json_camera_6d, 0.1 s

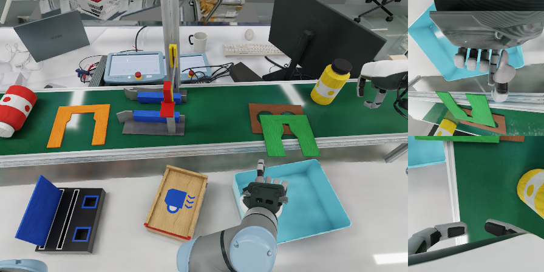R 486 -114 718, -5 56 83, -7 -83 55, 22, tips -26 100 205, -24 140 209, -33 93 138, -54 91 136, -77 93 132. L 178 89 727, 9 -87 48, 23 49 84, 20, tips 4 110 195, 7 148 197, 21 107 130, 41 110 127, 63 116 119. Camera 825, 5 -56 -83
{"right": {"position": [0.486, -0.114, 0.718], "rotation": [-0.996, 0.029, -0.081, -0.069, -0.830, 0.554], "gripper": 0.022, "thumb": [-0.026, 0.100, 0.205], "index": [-0.024, 0.140, 0.209], "middle": [-0.033, 0.093, 0.138], "ring": [-0.054, 0.091, 0.136], "little": [-0.077, 0.093, 0.132]}, "left": {"position": [0.178, 0.089, 0.727], "rotation": [0.969, -0.039, -0.246, 0.233, 0.487, 0.842], "gripper": 0.020, "thumb": [0.004, 0.110, 0.195], "index": [0.007, 0.148, 0.197], "middle": [0.021, 0.107, 0.130], "ring": [0.041, 0.110, 0.127], "little": [0.063, 0.116, 0.119]}}

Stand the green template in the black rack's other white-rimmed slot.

{"right": {"position": [0.486, -0.114, 0.718], "rotation": [-0.996, 0.029, -0.081, -0.069, -0.830, 0.554], "gripper": 0.028, "thumb": [-0.026, 0.101, 0.205], "index": [-0.024, 0.140, 0.209], "middle": [-0.033, 0.093, 0.138], "ring": [-0.054, 0.091, 0.136], "little": [-0.077, 0.093, 0.132]}, "left": {"position": [0.235, 0.082, 0.737], "rotation": [0.974, 0.202, -0.101, -0.011, 0.489, 0.872], "gripper": 0.026, "thumb": [0.004, 0.110, 0.195], "index": [0.007, 0.147, 0.197], "middle": [0.021, 0.107, 0.130], "ring": [0.041, 0.110, 0.127], "little": [0.063, 0.116, 0.119]}}
